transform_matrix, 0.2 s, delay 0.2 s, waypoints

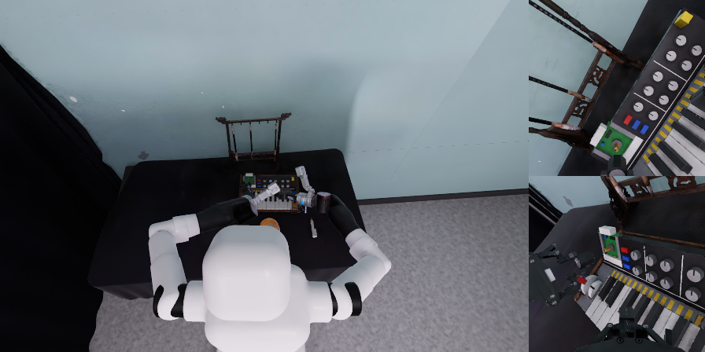R 545 -77 99, 46 78 -43, 52 -63 -58, 0. L 563 57 120, 83 1 -56, -48 -50 -72, 23. Camera -148 -30 1257, 57 1 -82, -1 -100 -1
right matrix: 0.719 0.520 0.461 0.545 -0.045 -0.627 0.777 -0.077 0.694 -0.580 -0.428 0.099; gripper: 0.000
left matrix: 0.289 -0.478 0.829 0.563 -0.863 -0.505 0.010 0.057 0.414 -0.719 -0.559 0.120; gripper: 0.023

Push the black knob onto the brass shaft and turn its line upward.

right matrix: 0.717 0.519 0.465 0.545 -0.051 -0.626 0.778 -0.076 0.695 -0.582 -0.423 0.098
left matrix: 0.285 -0.479 0.830 0.566 -0.868 -0.497 0.011 0.058 0.407 -0.724 -0.557 0.117; gripper: 0.000
